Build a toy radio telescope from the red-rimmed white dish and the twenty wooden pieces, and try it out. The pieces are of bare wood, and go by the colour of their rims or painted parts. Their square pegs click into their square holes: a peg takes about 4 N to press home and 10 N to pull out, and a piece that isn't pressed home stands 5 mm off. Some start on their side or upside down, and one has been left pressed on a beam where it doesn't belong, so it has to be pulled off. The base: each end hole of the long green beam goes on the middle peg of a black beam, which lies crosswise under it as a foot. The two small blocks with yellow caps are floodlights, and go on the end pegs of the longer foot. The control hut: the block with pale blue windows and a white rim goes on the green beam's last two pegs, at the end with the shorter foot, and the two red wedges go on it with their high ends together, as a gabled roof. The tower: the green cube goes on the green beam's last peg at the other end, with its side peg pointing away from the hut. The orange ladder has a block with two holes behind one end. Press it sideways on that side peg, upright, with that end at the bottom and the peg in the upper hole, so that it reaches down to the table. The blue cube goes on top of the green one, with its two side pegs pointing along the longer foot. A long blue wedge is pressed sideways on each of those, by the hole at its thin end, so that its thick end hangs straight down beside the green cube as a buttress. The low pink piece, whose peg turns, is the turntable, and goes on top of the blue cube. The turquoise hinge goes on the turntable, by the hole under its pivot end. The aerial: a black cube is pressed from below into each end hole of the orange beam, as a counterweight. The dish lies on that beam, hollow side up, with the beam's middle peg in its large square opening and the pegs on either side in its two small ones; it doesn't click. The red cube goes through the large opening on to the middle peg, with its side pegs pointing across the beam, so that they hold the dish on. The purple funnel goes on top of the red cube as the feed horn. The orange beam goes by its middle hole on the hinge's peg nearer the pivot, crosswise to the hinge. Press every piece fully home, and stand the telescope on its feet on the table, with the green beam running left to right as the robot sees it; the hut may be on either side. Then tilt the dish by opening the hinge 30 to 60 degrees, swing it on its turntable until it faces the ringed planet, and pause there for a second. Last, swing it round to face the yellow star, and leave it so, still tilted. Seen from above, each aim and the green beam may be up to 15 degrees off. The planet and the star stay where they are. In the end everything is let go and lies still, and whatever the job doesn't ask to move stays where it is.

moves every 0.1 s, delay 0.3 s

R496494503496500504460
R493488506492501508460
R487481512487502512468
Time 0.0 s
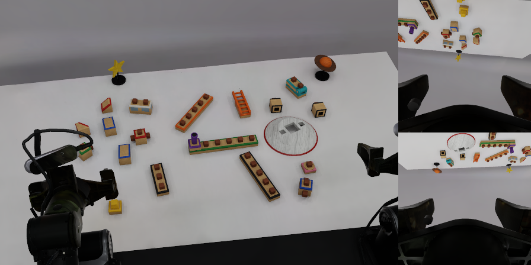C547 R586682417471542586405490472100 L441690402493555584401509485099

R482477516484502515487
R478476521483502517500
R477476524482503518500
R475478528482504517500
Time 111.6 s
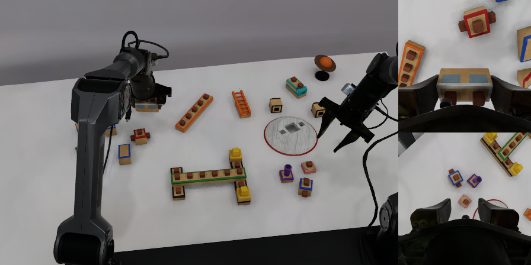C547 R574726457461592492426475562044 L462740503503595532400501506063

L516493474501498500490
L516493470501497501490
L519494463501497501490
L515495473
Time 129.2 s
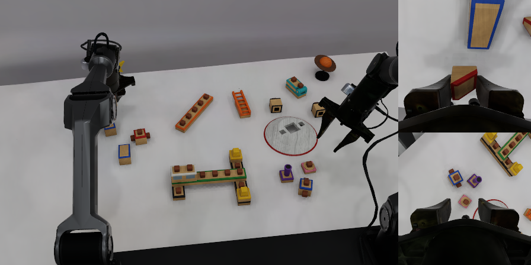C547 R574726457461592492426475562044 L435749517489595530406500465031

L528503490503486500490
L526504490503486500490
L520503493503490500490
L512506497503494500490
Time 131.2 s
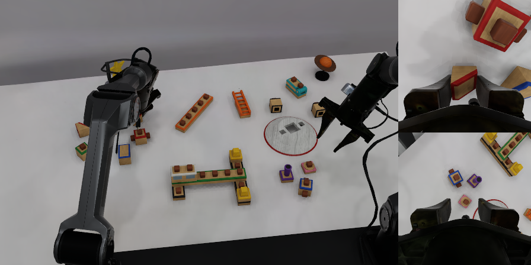C547 R574726457461592492426475562044 L450758510481594527419500441031

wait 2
L500501499500500500514
L500500500500500500514
L500500500500500500512
hold
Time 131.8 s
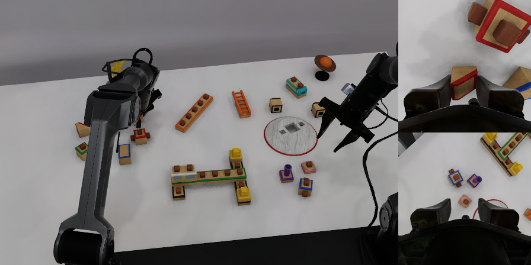C547 R574726457461592492426475562044 L450759510481594528419501441032

hold
hold
hold
L501492499
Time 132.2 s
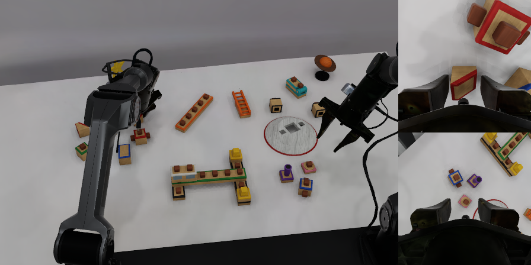C547 R574726457461592492426475562044 L450759510481594528419500441043

L502485498
L502480497500504500500
L501476496500507500500
L500483496499514501500
L499490497499520501500
L498495499500524500500
L498496500500525500500
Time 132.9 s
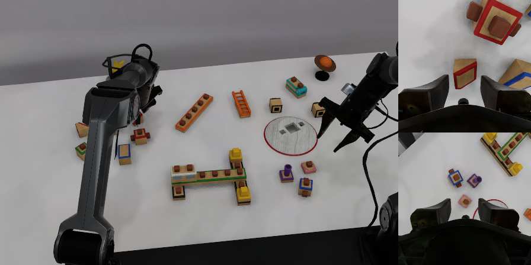C547 R574726457461592492426475562044 L451752509482594530415500447043

L497495502501525500500
L497494502501525500500
L498494502501525500500
L499494501501525500500
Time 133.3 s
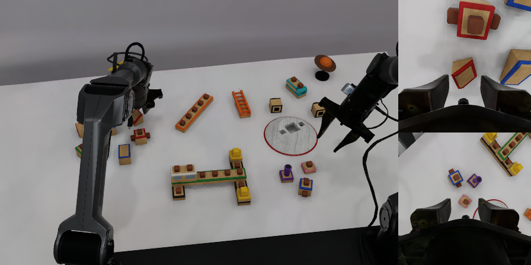C547 R574726457461592492426475562044 L451752508490594532404499472043

L499495501501525500500
L498495501501525500500
L498494501501525500500
L498494501501525500500
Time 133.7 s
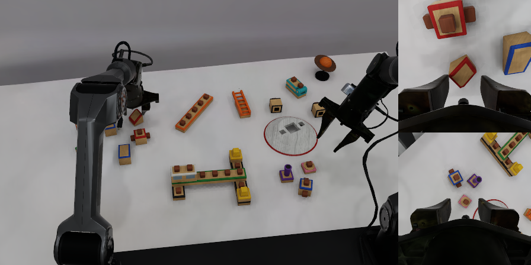C547 R574726457461592492426475562044 L451752508499594533400499500043

L498493501501526500500
L498493501500526500500
L498493501500525500500
L499496499499525499500
